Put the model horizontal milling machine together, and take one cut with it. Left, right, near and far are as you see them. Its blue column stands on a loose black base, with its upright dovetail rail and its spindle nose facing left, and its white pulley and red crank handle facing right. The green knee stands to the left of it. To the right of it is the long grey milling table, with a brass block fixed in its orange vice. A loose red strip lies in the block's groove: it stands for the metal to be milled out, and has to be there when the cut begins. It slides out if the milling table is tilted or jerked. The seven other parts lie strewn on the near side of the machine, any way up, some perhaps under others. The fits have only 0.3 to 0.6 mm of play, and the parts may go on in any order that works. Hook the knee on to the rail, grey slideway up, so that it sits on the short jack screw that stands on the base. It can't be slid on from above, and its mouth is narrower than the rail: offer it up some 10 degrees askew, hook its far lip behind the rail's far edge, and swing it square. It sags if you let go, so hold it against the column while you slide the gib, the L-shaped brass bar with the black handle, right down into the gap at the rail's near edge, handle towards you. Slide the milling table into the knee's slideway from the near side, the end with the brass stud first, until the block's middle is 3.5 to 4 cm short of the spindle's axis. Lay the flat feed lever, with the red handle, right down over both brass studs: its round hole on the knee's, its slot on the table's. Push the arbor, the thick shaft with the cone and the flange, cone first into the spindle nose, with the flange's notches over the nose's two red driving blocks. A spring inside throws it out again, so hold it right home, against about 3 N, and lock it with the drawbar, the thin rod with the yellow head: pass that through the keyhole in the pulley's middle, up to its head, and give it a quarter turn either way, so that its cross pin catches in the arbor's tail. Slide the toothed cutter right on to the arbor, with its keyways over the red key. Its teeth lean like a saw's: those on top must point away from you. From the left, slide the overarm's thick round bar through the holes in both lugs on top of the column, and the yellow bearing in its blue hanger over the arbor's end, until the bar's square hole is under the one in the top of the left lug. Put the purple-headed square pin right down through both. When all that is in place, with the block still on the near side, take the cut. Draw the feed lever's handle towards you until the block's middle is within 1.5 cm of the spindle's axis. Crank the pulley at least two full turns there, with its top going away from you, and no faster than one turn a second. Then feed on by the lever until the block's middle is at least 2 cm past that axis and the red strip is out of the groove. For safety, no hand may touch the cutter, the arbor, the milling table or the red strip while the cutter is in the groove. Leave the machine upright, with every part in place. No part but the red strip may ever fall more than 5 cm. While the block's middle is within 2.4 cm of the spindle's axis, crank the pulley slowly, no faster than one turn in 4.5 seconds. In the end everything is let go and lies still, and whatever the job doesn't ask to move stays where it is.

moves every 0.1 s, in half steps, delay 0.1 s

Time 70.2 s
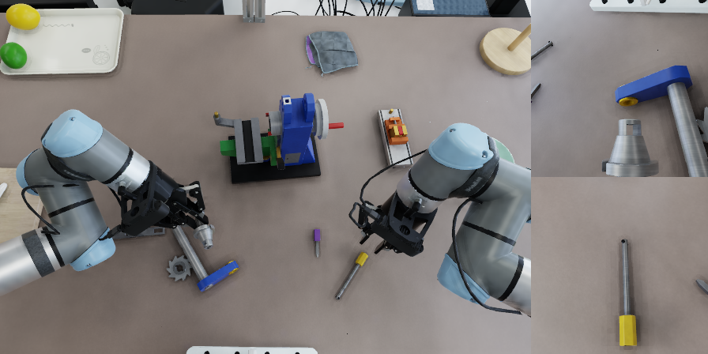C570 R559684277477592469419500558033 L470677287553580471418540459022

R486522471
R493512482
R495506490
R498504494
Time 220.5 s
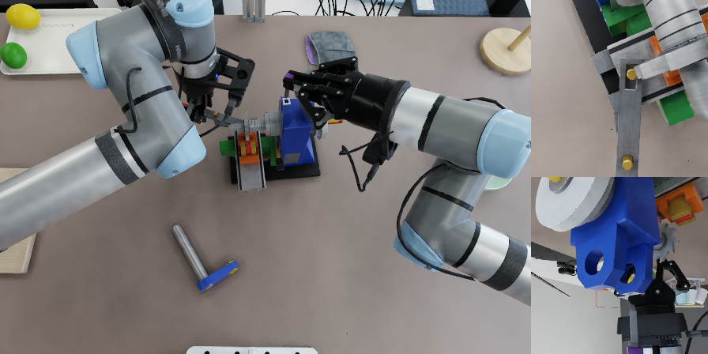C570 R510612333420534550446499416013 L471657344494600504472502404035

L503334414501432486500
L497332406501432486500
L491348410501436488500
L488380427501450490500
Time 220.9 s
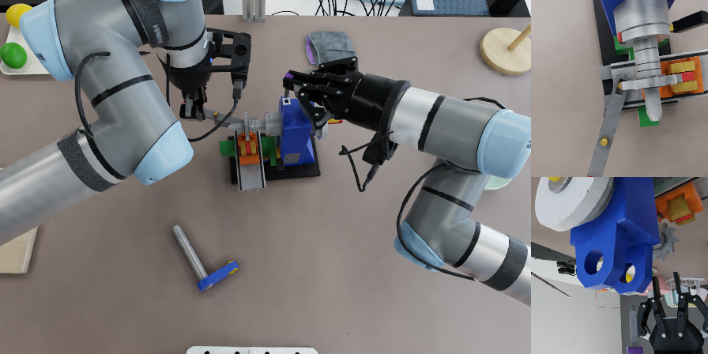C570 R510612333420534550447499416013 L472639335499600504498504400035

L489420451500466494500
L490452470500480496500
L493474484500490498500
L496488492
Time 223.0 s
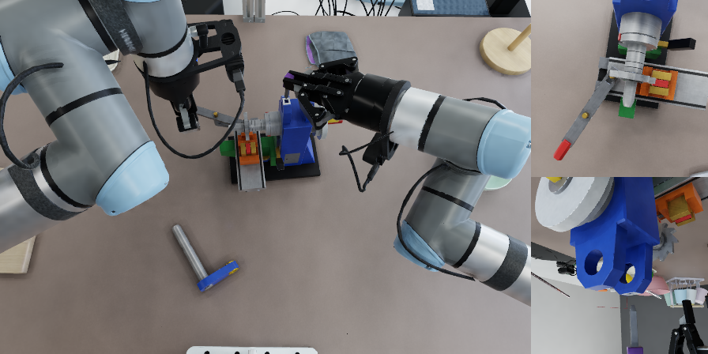C570 R510612333420534550447499415013 L470630324501600505527505404035

L511566443506456500500
L511570439506452498500
L512574433508448498500
L512576427508444496500
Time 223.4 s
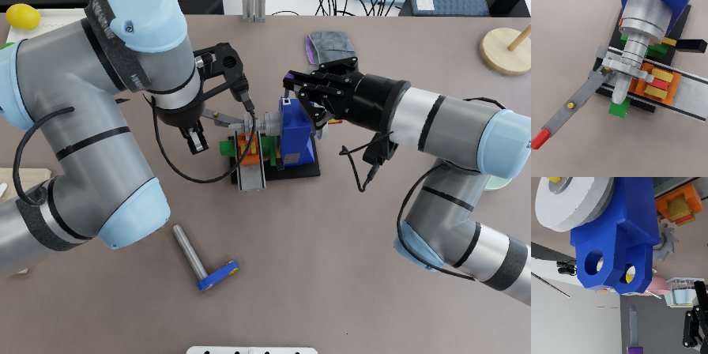C570 R510612333420534550447499415013 L471638318500600508544507410035

L512578423508440496500
L511578417510438493500
L511578413510436491500
L511576409510434491500
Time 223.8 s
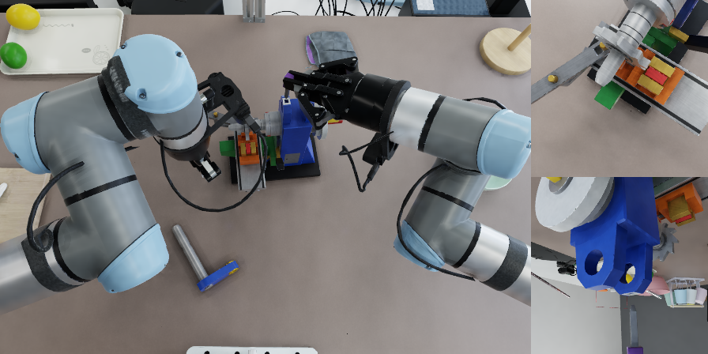C570 R510612333420534550447499416013 L472647309499599511565509424035

L511576405509432489500
L511572403509432487500
L510570401511430485500
L508566399511430483500
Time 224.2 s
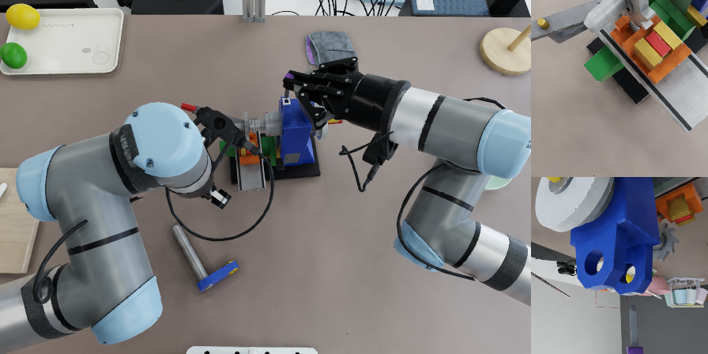C570 R510612333420534550447499416013 L473656299499599515583509446035

L508562399511430483500
L508558397509430481500
L506554397509430479500
L506550399507430480500
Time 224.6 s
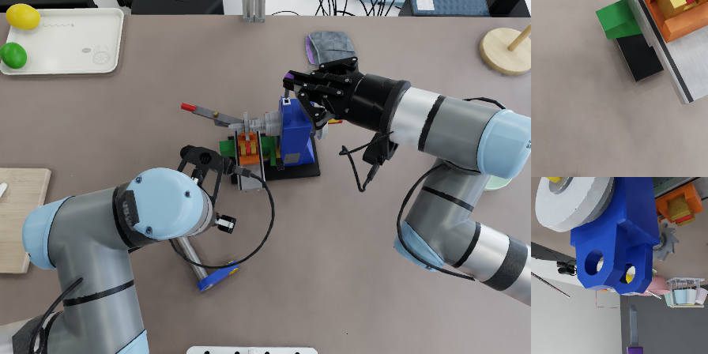C570 R510612333420534550447499416013 L474664287501598520596505473035

L504544400507432478500
L504540402507434478500
L503536406507436478500
L503530408505438476500
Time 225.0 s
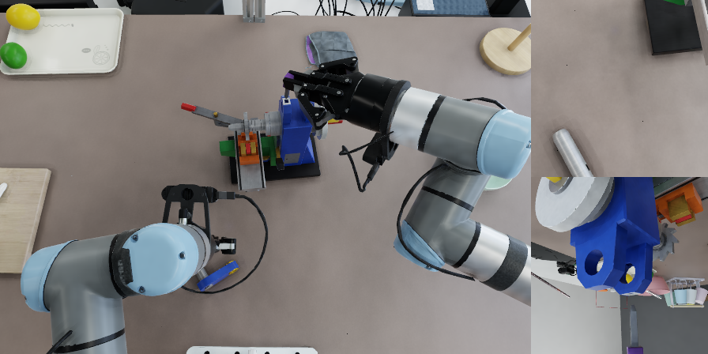C570 R510612333420534550447499416013 L474670276503597523600497501035

L501526412505440476500
L501522418503444478500
L502520422503448478500
L500516428501452480500
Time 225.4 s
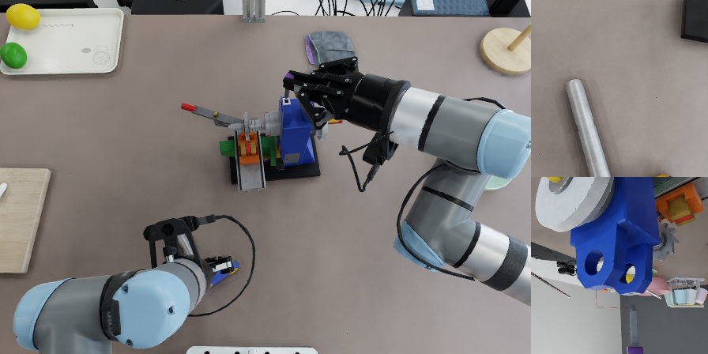C570 R510612333420534550447499416013 L474673265506596527596487526035

L500514434501456480500
L501510442501460482500
L501508450501466484500
L502506458499472486500
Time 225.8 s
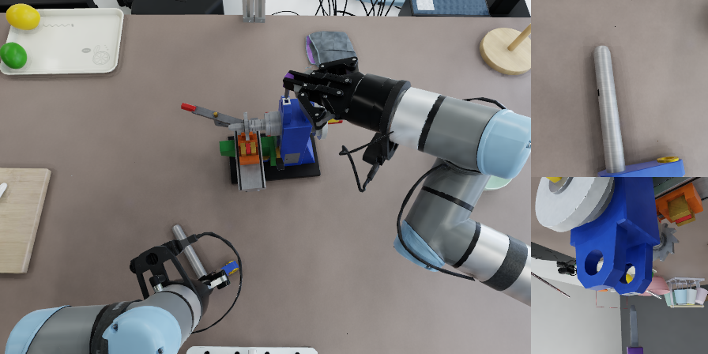C570 R510612333420534550447499416013 L474675258508595529588479543035

L500504466499478490500
L501502474500484492500
L501500482500490494500
L501500488500494496500
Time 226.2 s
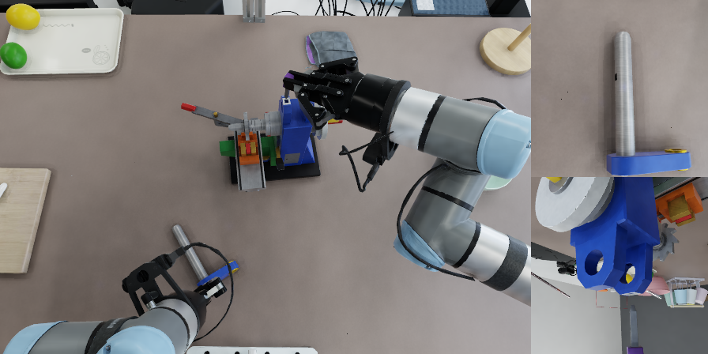C570 R510612333420534550447499416013 L473676254510595530582476552035

L504500492
L504500494
L504500496
L504500496
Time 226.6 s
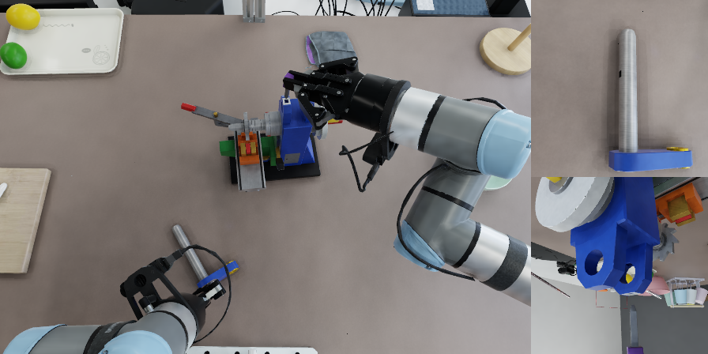C570 R510612333420534550447499416013 L473676253510595530581475553035

hold
hold
hold
hold
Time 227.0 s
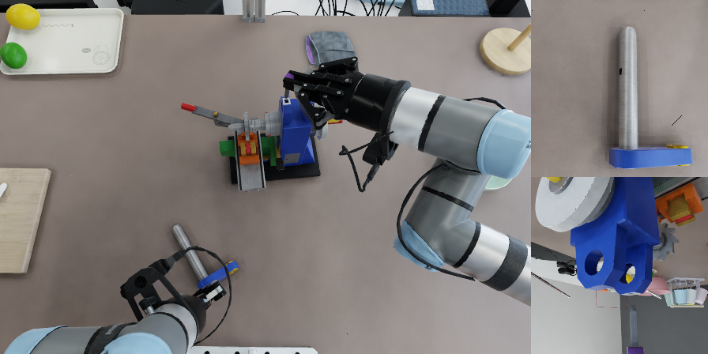C570 R510612333420534550447499416013 L474676252511595530581474553035

hold
L485498527
L460494572
L445490595
L449492585
L463494562
L476498535
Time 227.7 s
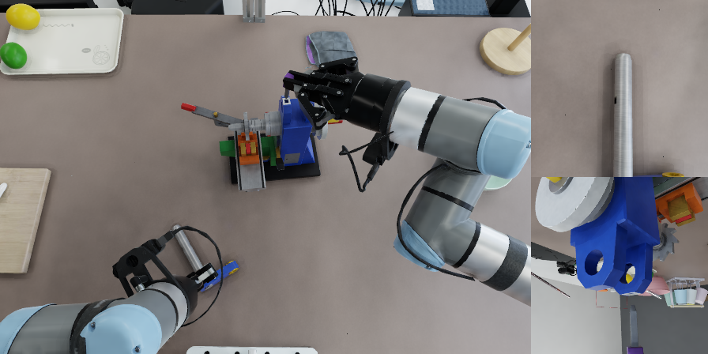C570 R510612333420534550447499416013 L469675261511595530581474553035

L487500519
L491502511
L494502506
L494502504
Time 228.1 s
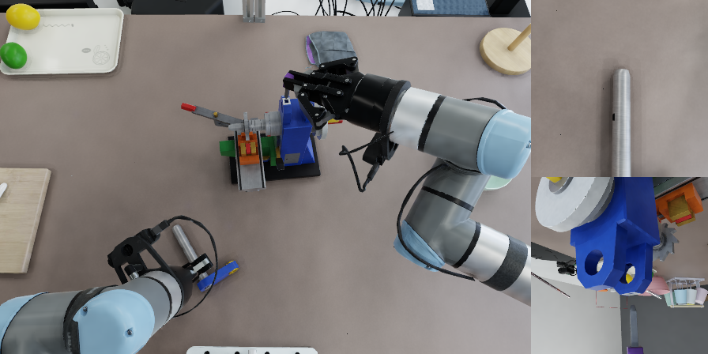C570 R510612333420534550447499416013 L468674264511595530581474553035

L496502502
hold
hold
hold
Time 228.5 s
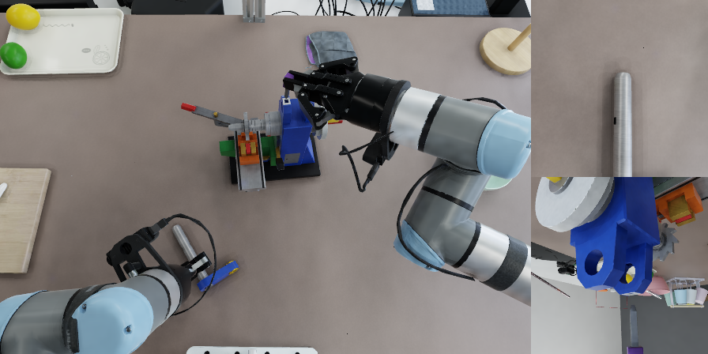C570 R510612333420534550447499416013 L467675264510595530581474553035

hold
L504524502
L507572510
L507596514
L509584514
L505560510
L504534506
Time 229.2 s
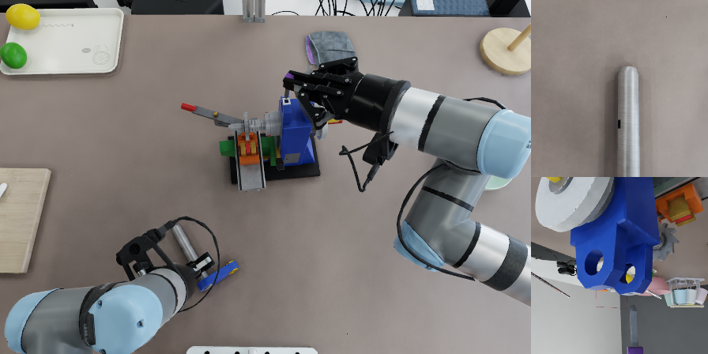C570 R510612333420534550447499416013 L467684266510595530581475553035

L502516504
L502506502
hold
hold
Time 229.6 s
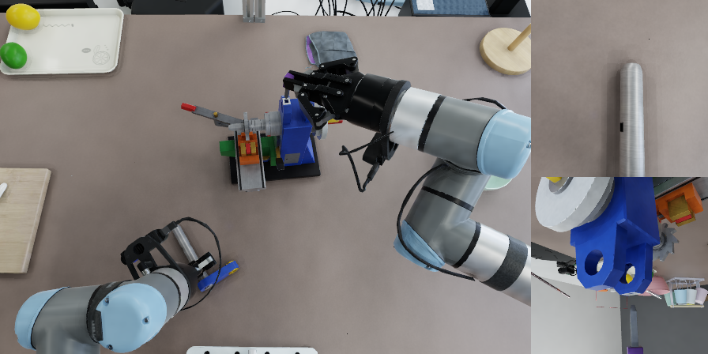C570 R510612333420534550447499416013 L467687266510595530581475553035

hold
hold
L502498500500500500464
L500498500500500500464
L500500500500500500464
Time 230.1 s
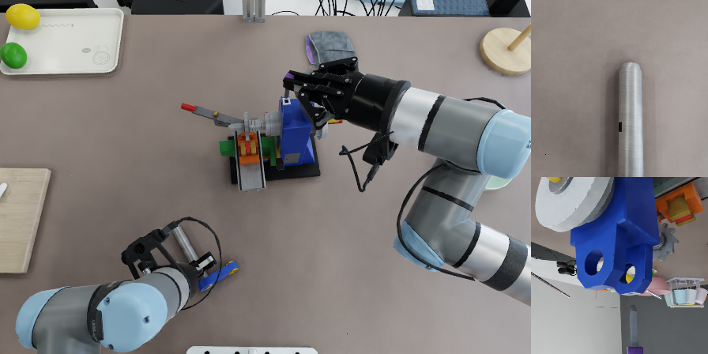C570 R510612333420534550447499416013 L468687266511595530581474553035

hold
L500500500500500500473
L500500500500500500480
L500500500500500500480
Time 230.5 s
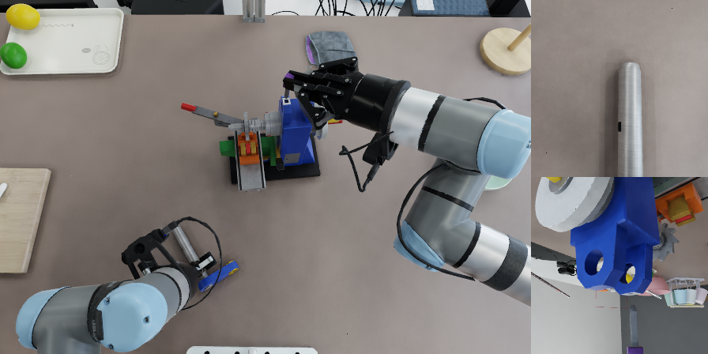C570 R510612333420534550447499416013 L468687266510595530581474553020

L500482500500500500480
L500448500
L500430500
L498440500
L498456500
L498476500
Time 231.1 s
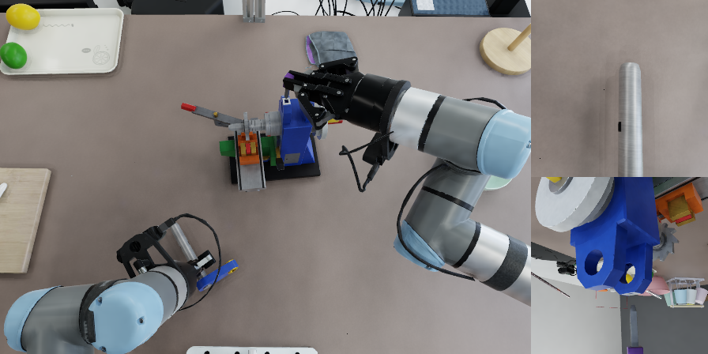C570 R510612333420534550447499416013 L468680266511595530581474553020

L498488500
L500494500
hold
hold
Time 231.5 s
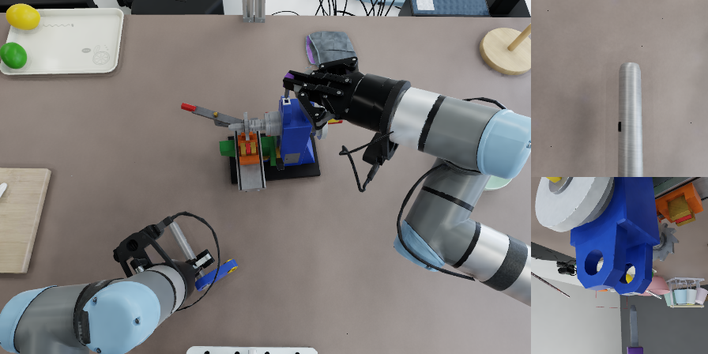C570 R510612333420534550447499416013 L468678266511595530581474553020

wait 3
L500500502500502500490
L502496508504508502490
L505490516508514502490
L509484526512524503490
L512474537518534507490
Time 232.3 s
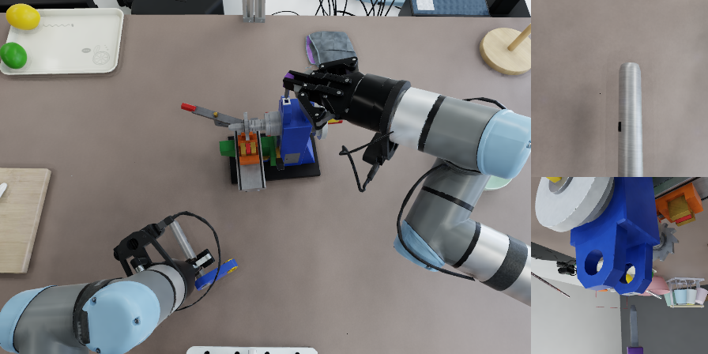C570 R510612333420534550447499416013 L468678267511595531582474551020

L515466547523544509490
L519458557529552512490
L522450565533558514490
L524444571537564518490
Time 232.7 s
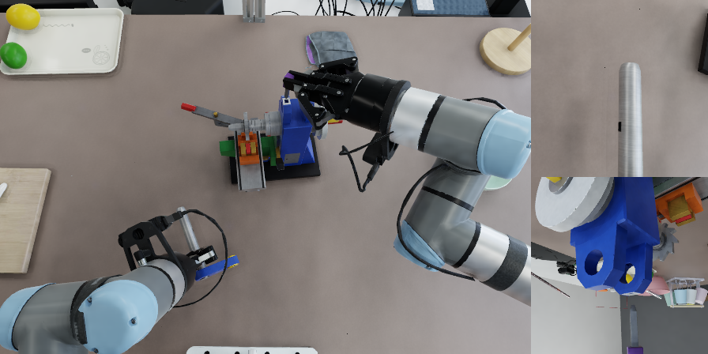C570 R510612333420534550447499415013 L469674272513592537590474534020

L522438575541566522490
L522432577543568524490
L520428577544568528490
L520426575546566529490
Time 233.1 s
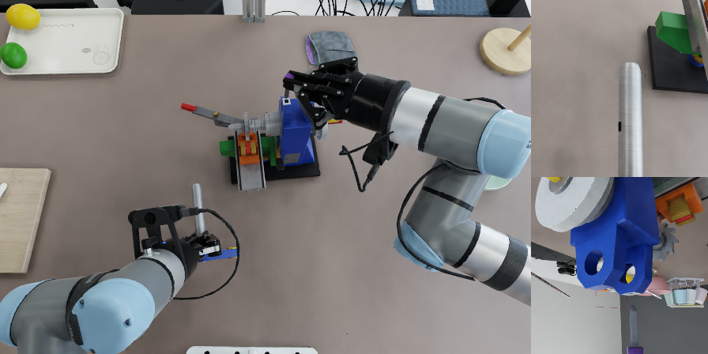C570 R510612333420534550447499415013 L472667281517587547598479504020

L518424573546564531490
L516424569544560534490
L512426565542554534490
L509430560540548532490
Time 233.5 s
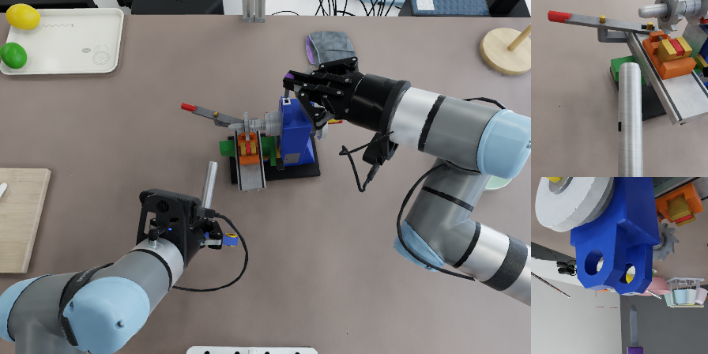C570 R510612333420534550447499415013 L474659290521579557596493474020

L507436554536542530490
L507444546532536526490
L506454536525528523490
L505466526519520517490
